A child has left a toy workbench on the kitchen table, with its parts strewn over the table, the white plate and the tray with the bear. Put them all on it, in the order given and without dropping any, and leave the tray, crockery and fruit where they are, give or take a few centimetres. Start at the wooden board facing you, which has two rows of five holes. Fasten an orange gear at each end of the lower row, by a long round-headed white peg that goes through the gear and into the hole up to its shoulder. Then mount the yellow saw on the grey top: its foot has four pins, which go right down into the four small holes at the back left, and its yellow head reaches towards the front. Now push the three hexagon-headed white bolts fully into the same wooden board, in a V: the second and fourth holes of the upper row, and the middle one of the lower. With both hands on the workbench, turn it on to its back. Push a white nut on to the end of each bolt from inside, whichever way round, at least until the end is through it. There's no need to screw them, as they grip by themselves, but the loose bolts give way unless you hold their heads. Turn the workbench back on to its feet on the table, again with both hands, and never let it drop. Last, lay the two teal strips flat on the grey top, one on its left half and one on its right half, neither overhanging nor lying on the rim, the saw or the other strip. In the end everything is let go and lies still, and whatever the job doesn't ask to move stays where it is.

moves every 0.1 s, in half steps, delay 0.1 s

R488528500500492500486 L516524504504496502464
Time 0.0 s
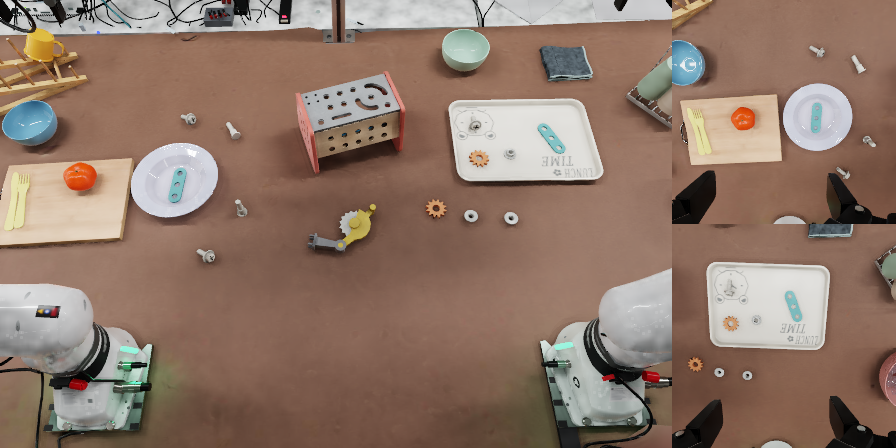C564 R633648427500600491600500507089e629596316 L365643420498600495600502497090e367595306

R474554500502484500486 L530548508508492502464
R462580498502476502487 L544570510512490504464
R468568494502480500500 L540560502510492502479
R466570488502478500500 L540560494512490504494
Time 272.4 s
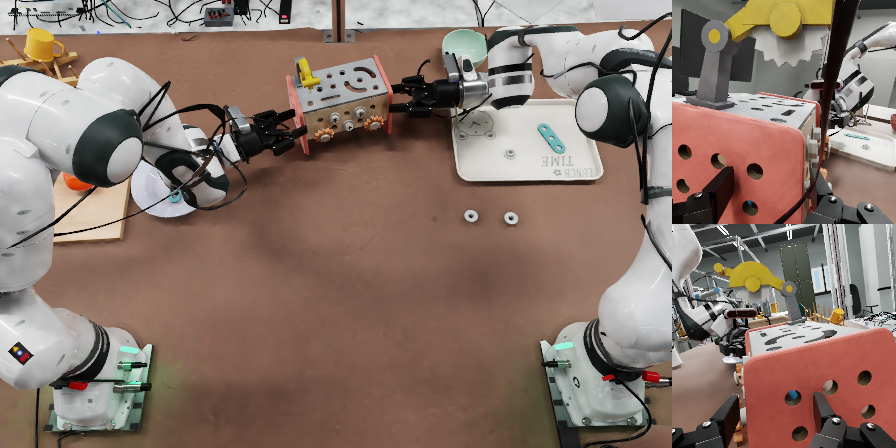C564 R527734454400504493494514599066e621650374 L473733439588504548548487413065e403625350

L498494496
L498494496
L498494496
L498496496
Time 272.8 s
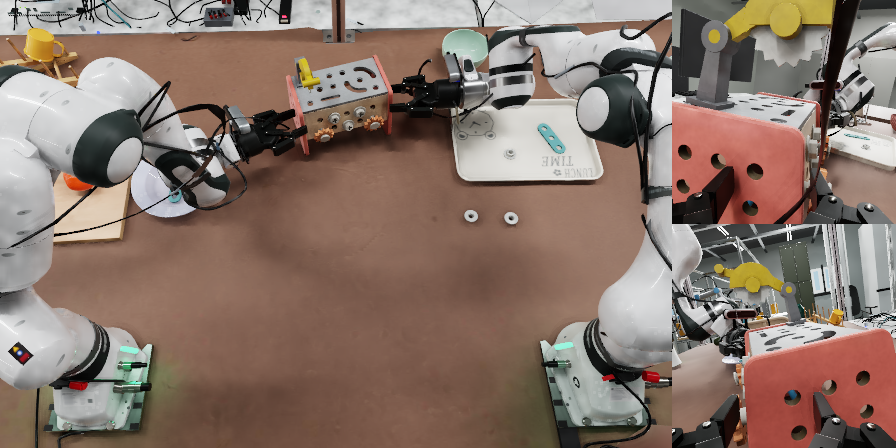C564 R527734454400503494494514599066e621650374 L473733439588504548548487413065e403625350

L498496496
L498496496
R494500498 L500496498
R488500496500500498490 L504496498500500500490
R482500496500500498490 L506498498500500500490
R486502496500500498490 L506500498500500502490
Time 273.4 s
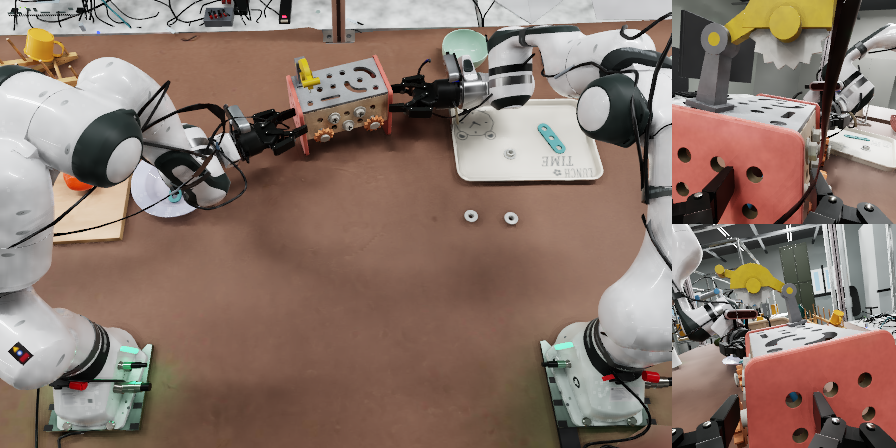C564 R527733455400503494495514599061e621650374 L473733440588504548548487413060e403625350

R484500492 L510500496
R484502492 L510500496
R484502492 L510500496
R484502492 L510500496
R484502492 L510500496
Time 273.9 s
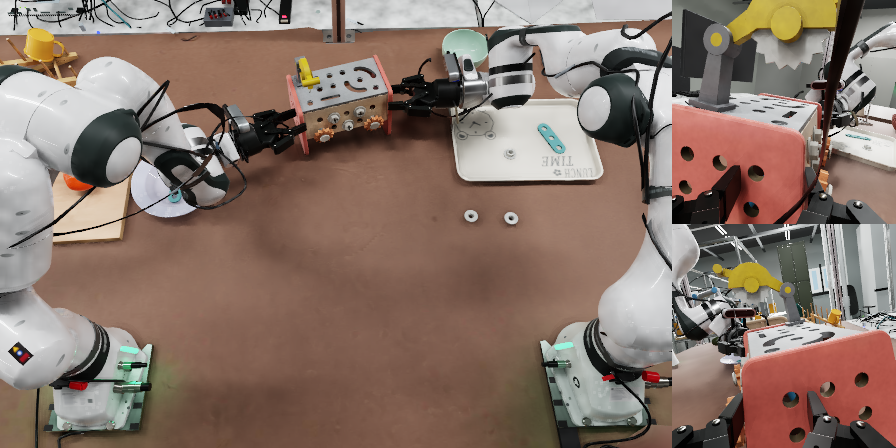C564 R527733455400504495495514599056e621649374 L472733440587504549549487414055e403625350

R484502492 L510500496
R484502492 L510500496
R444502480 L534500502
R440502478 L538500504
R438502478 L544500504
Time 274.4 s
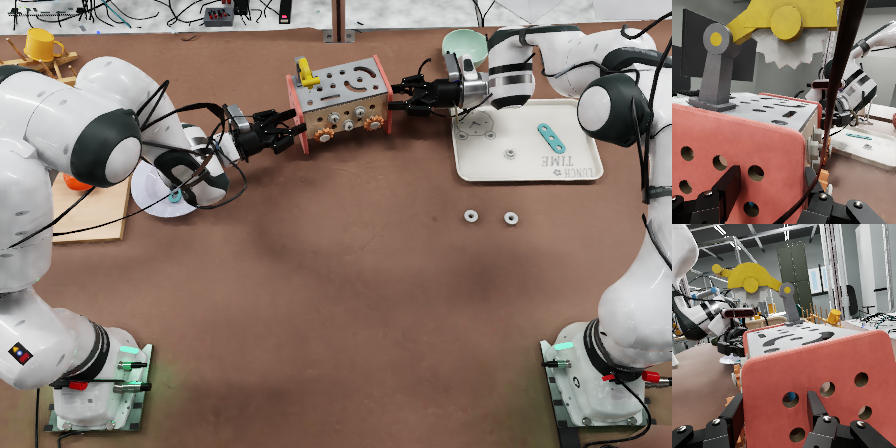C564 R527733455400504496496514599056e621649374 L472733440587505549549487414055e403625349

R440500472 L552498504
R442500470500494500500 L558498504
R442500468500492500500 L562498504
R442500468500492502500 L560498502502504498500
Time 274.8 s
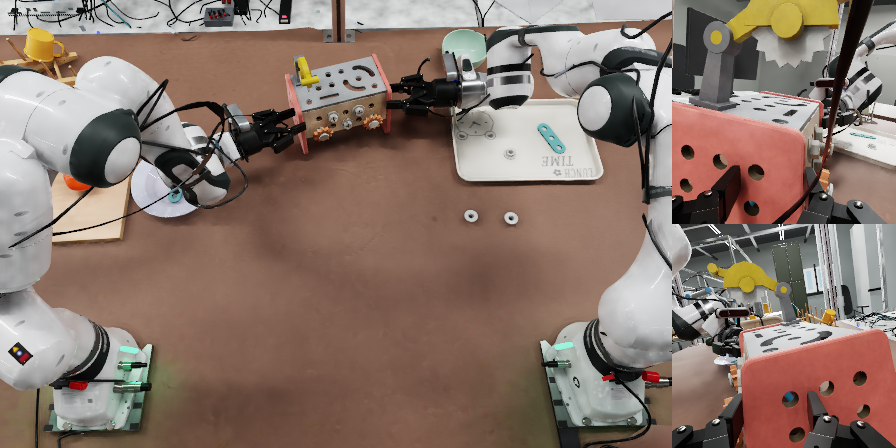C564 R526733456400504498498514599056e621649374 L472733441586506550550487415055e403624349

R442500466500492502500 L564498504502506496500
R440500466500490502500 L566498504502506496500
R440500464500490502500 L570498504502506496500
R440500464500490502500 L570498504502506498500
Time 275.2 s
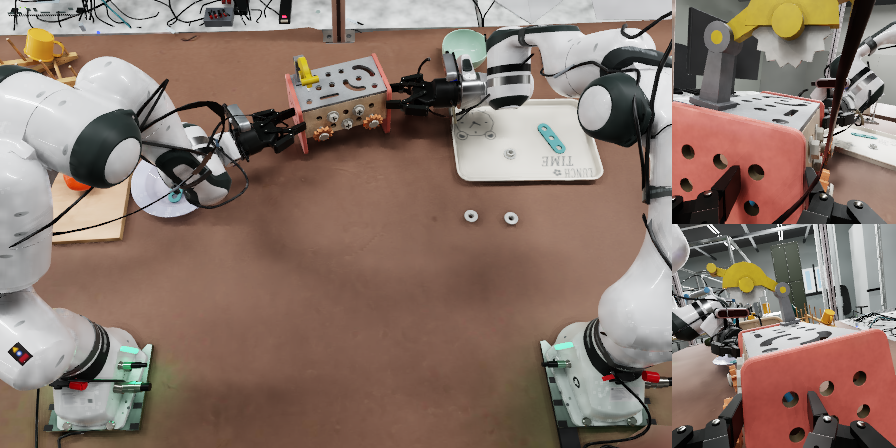C564 R526733456400504498499514599056e621649374 L472733441586506551551487415055e403624349

R440500464500490502500 L570498504502506498500
R440500464500490502500 L570498502504508498500
R440500464500490502500 L568498502504508496500
R440500464500490502500 L568496502504508496500
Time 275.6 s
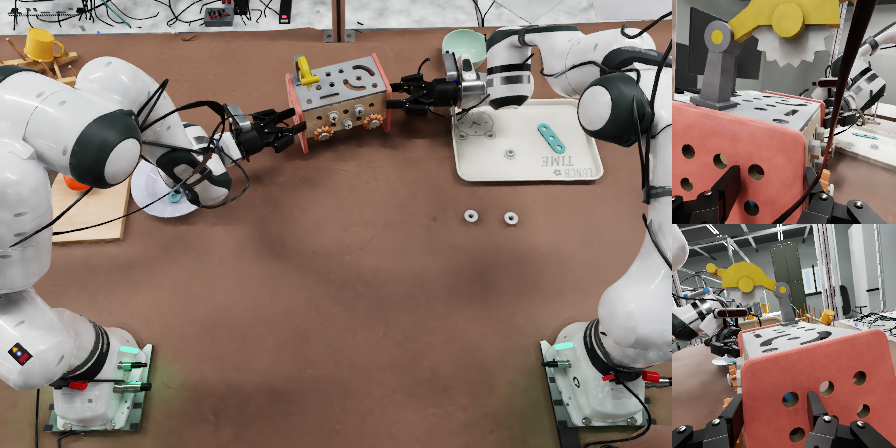C564 R526733457400504498499514599056e621648374 L472733441586506551551487415055e403624349

R440500464500490502500 L568496502504508496500
R440500464500490502500 L568496502504508496500
R440500464500490502500 L568496502504508496500
R440482464500490502500 L568478502504508496500
R440462464500490502500 L572458504504508496500
R440440462494490500500 L574436504498508496500
R438416460490490500500 L576414504494510492500
R438402456476492498500 L578396504484512486500
R440396454466494496500 L578386502476516482500
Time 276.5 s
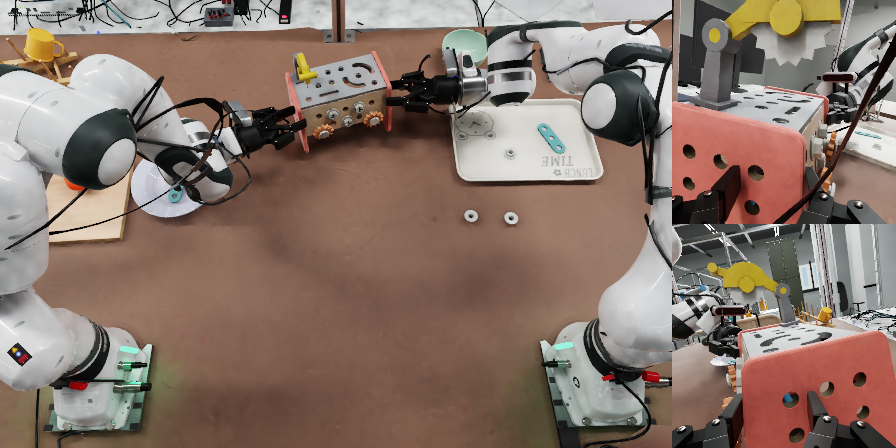C564 R526730457400507499501516599056e621645372 L472731442585510552553483417055e402622347

R436406450460494496500 L582394498472520480500
R434418448456494496500 L586402494468522478500e494476476
R438436454454496496500 L600400495460526474500
R436442454454496498500 L602404497464526476500
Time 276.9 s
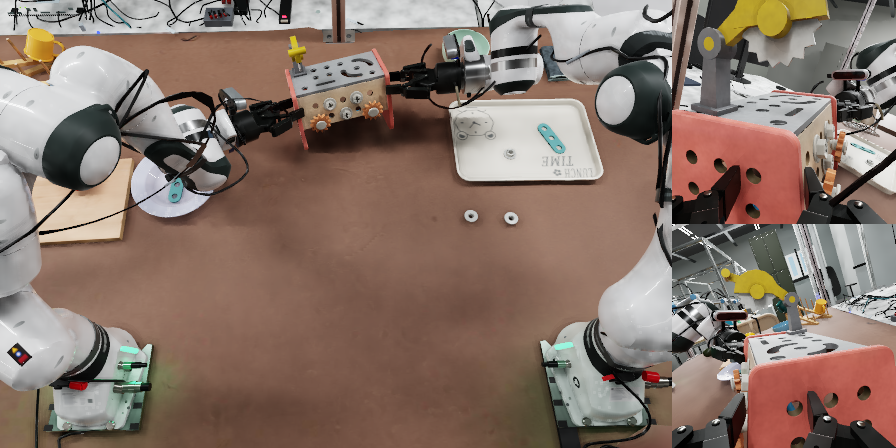C564 R526721456401513501505534594056e621636368 L471725444585514551552465422055e399617344

R432448452454494500500 L598416495466524478500
R430450452454494500500 L596424495468524478500
R428454452452494500500 L594430496468524478500
R426454452452492500500 L592434498468526476500
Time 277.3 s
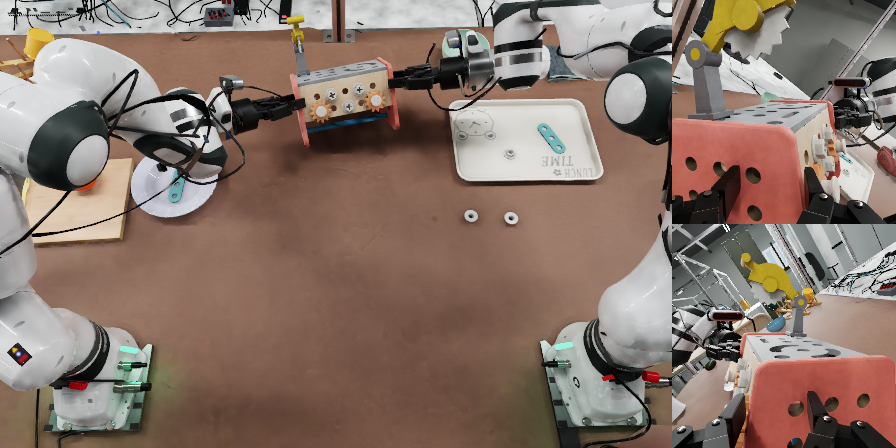C564 R527718456402517504513553584056e621631365 L473721445587519545548444432055e397615342

R424456454454492502500 L590440498468524476500
R424460454454490502500 L592444500468524476500
R424468454454490500500 L594452500466524478500
R424474454452488500500 L596456505466524478500
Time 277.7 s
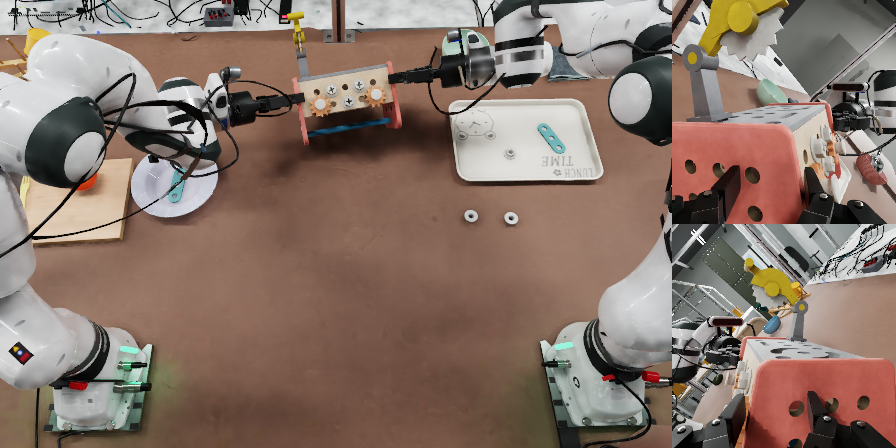C564 R527717456402520505518570569056e621628363 L473720445589523539542428444055e396615343

R424480456452490500500 L596464507464522476500
R424484458452490502500 L598468509464522476500
R422486460452490502500 L598474509464522476500
R422488460452490502500 L598476509462524474500
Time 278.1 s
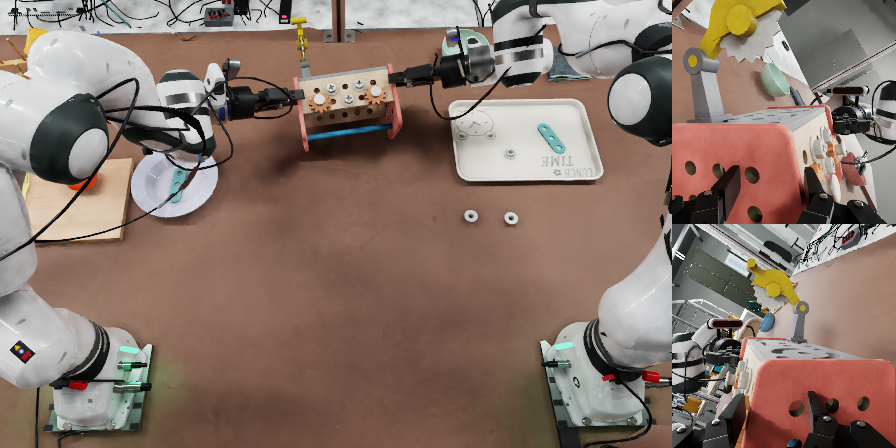C564 R528719455403524504523583551056e620628363 L473721446591527532538416461055e396616345

R422490462452490504500 L598476509462524474500
R420494466450490504500 L598478507460522474500
R418496468452490506500 L598480507462522474500
R418498472456490508500 L600478503466522474500
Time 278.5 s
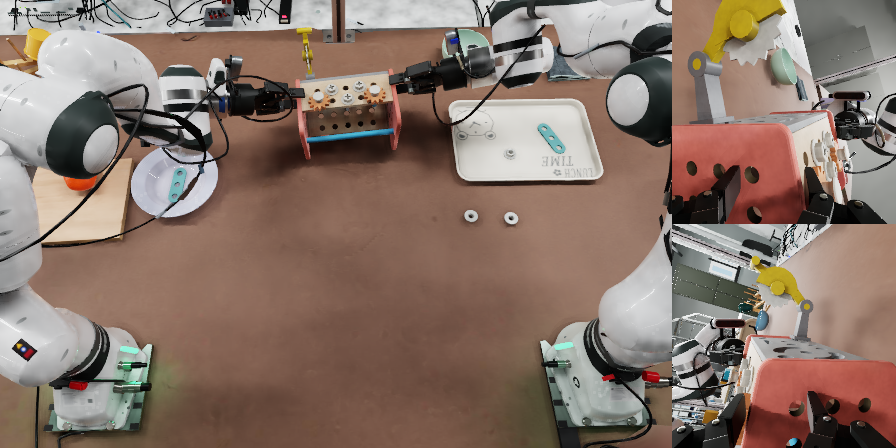C564 R529722454404528502527592530056e620628363 L473725448593529524534408479055e396620349

R418492476464490510500 L600474499472522476500
R416490480468488510500 L600472497476522476500
R416486482470488510500 L598472495478520478500
R414482482474486512500 L596470493480520478500
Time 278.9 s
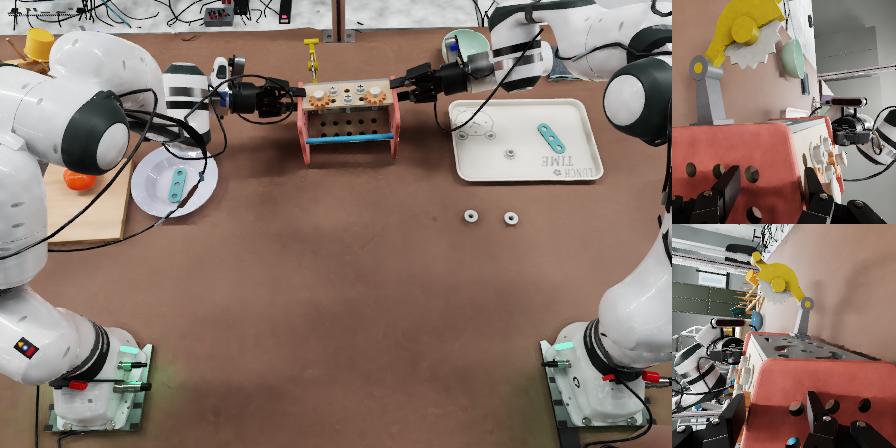C564 R530726453404529501529595513056e620630364 L474728450594529518531405493055e397625353

R412480482476486512500 L596468491482518478500
R412478482478486512500 L594466488484518478500
R412474482484484514500 L594460486490518478500
R412468482488484514500 L594456486494518480500
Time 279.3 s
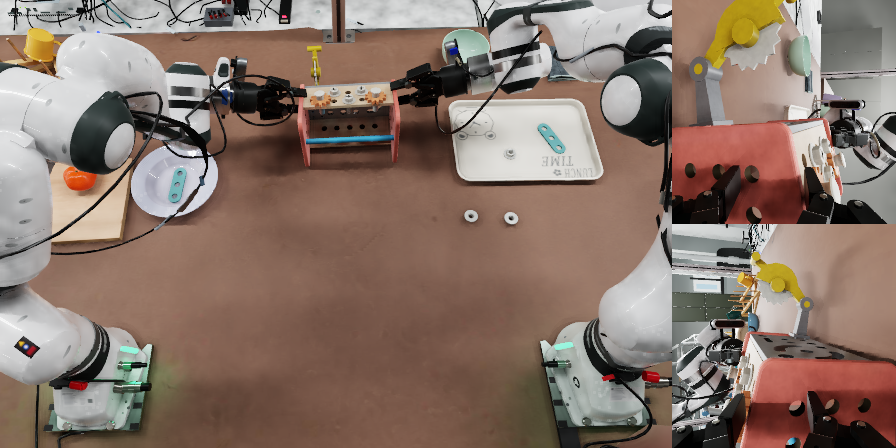C564 R530728453405530500530595504056e620631365 L475730451594529515529404501055e398627355

R412464482492484514500 L594454484496518480500
R412462482492482514500 L594454484498518480500
R412462482492482514500 L594452482498518480500
R410462480492482514500 L594452482498518480500
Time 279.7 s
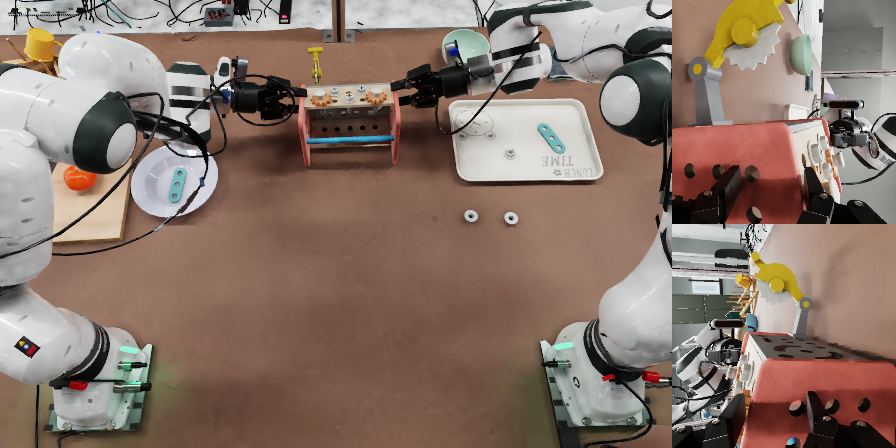C564 R531729453405530500530595502056e620631365 L475731451595529515529404502055e398628356

R410462480494482516500 L592452482498516480500
R410462480494482516500 L592452482498516480500
R410462480494482516500 L592452482498516480500
R410462480494482516500 L592452482498516480500
R410460480494484516500 L592452482498516480500
R410460480494484516500 L592452482498516480500
R410466480494484516500 L592458484498516482500
R410472482492484516500 L592462484498516482500
R412478482492484518500 L592468484498516482500
R412482484492484518500 L592472486496516482500
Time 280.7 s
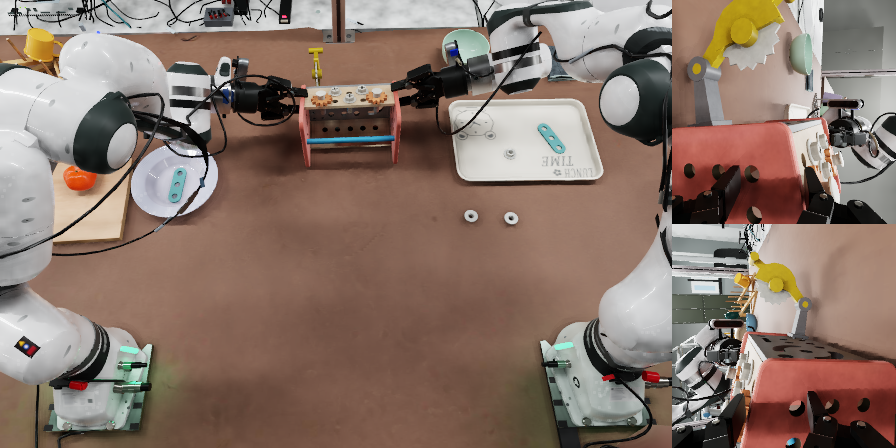C564 R531729453405530499530595502056e620632366 L475731451595529514529404503055e398629356

R412482484492482518500 L592476486496516484500
R414480486492482520500 L592480488496516484500
R416480486494482520500 L592482488496516484500
R416486486494484518500 L592488488496516486500
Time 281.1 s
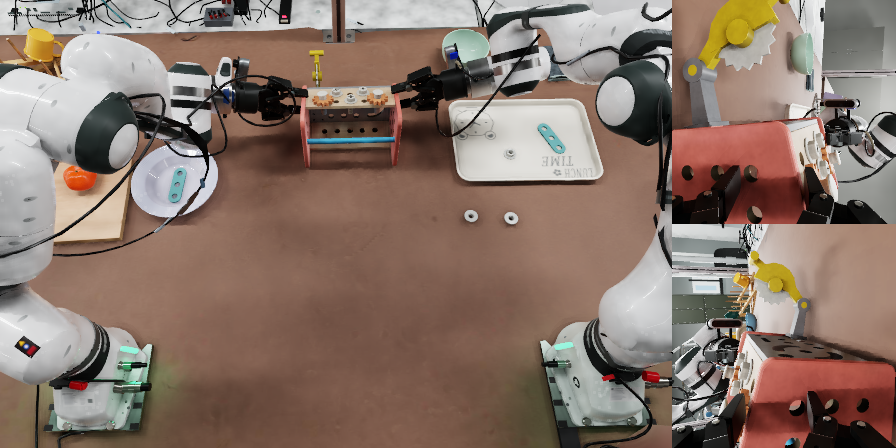C564 R531732453404529499529596501056e620634367 L475731452595529514529404504055e398629356

R418490484492484518500 L592492486496516486500
R420496484492484518500 L592498486498516488500
R422502484492486516500 L592502486498516488500
R424508486492486516500 L592508486496516488500
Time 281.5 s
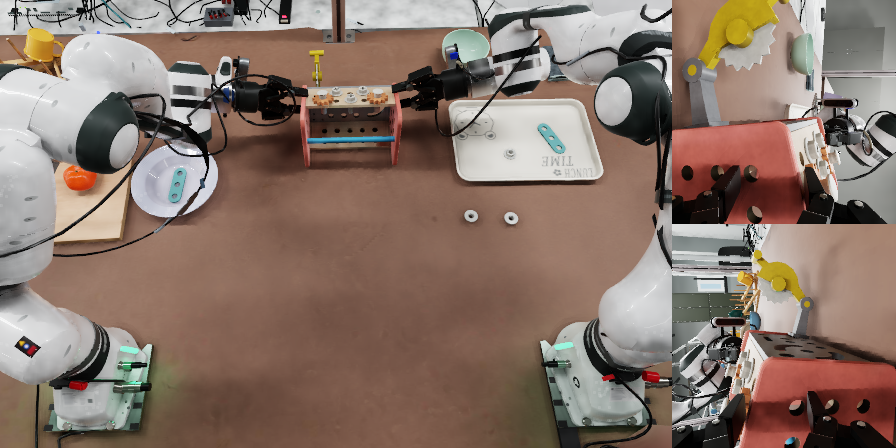C564 R531731454404527498527596501056e620635368 L475731452595529514529404504055e398630356

R424514484494486514500 L592514486496516488500
R426520484494486512500 L590518486498516488500
R426524484494488512500 L590524484498516488500
R426528484494488510500 L590528484498516490500
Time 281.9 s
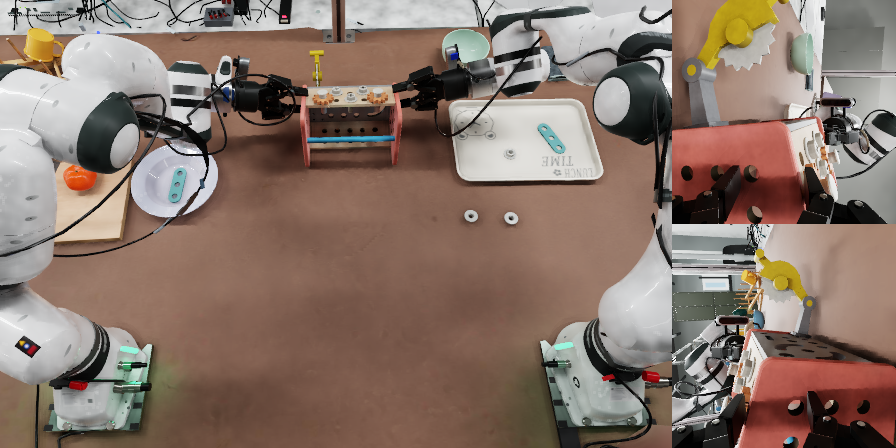C564 R532732454403525497525597500056e621637368 L475731452595529513528404505056e398630357

R426528484494488510500 L590528484498514490500
R428528484496488508500 L588528484498514492500
R428528484496488508500 L588528484498514492500
R430528484496488508500 L586528484498514492500
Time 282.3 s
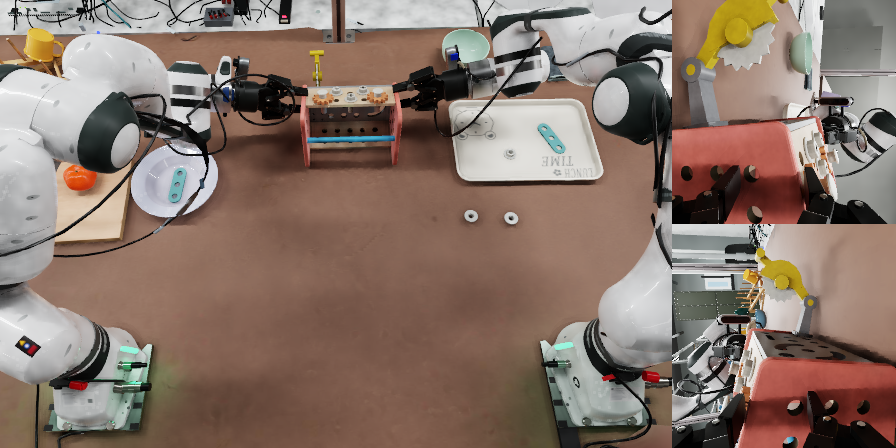C564 R532732454403524496524597500056e621637369 L475731452595528513527404505056e398630357

R430528484496488508500 L586528484498514492500
R430528484496488508500 L586528484498514492500
R430528484496488506500 L586528484498514492500
R430528484496488506500 L586528484498514492500
R430528484496488506500 L586528484498514492500
R430528484496488506500 L586528484498514492500
R430528484496488506500 L586528484498514492500
R430528484496488506500 L586528484498514492500
R444524488496488506500 L574528484498514492500
R456520494496488506500 L562526484498514492500
R468518500496488506500 L552526486498514492500
R480514504496488506500 L542524486498514492500
R490512508496490506500 L532524486500514492500
R500508514496490506500 L522522488500514492500
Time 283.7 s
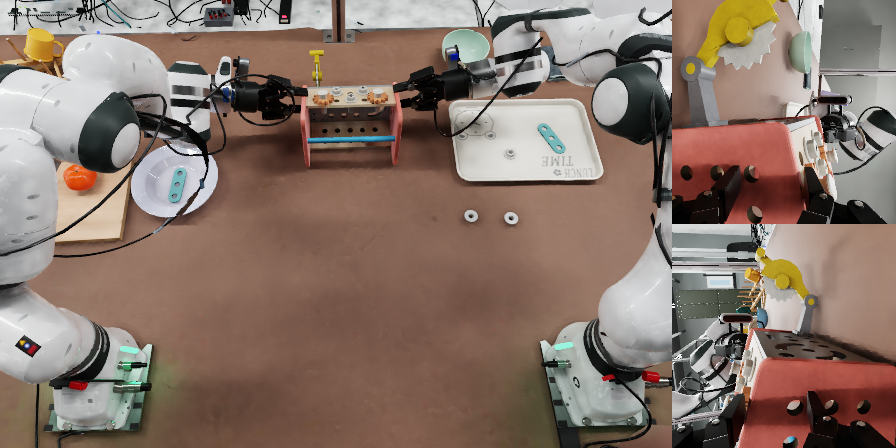C564 R532732454403522495522597500056e621638369 L475731452596527512526404505055e398631357

R512506516496490504534 L510522492500512494534
R524502520496492502534 L498520492500512496534
R536504520496492502533 L484520492500512496534
R546504518496494502521 L470522496502510498522
